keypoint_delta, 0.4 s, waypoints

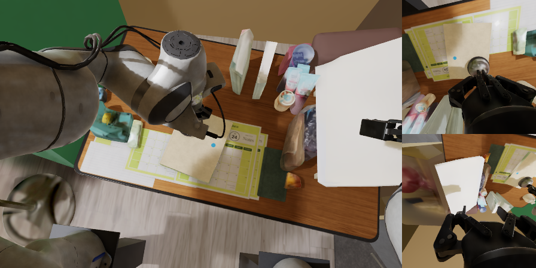R 349 483 173, 4 90 44, -99 0 10, 88. L -33 753 302, 0 100 0, -93 0 38, 10. Camera 856, 0 95 31, 100 0 0

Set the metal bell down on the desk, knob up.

R446526526506509469505523452 L442500566510501498492501505
